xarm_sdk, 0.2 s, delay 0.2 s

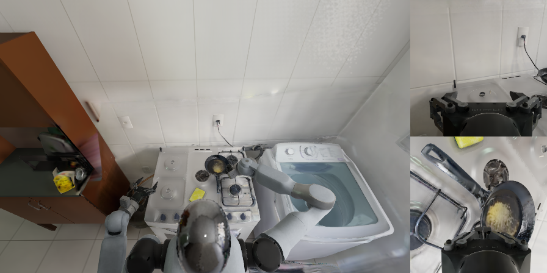R 534 -146 98, 43 31 -85, 69 49 53, 3. L 423 340 198, 93 -27 -25, -28 -96 -2, 102. Camera -117 -5 1136, 70 0 -72, 0 -100 0
right.set_servo_cartesian([533.7, -145.8, 97.7, 148.0, -0.4, 125.4])
right.set_gripper_position(28)
left.set_servo_cartesian([423.3, 340.1, 198.3, -175.9, -75.7, -20.3])
left.set_gripper_position(850)

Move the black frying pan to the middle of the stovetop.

right.set_servo_cartesian([623.6, -67.9, 99.5, 147.3, -0.2, 130.2])
right.set_gripper_position(0)
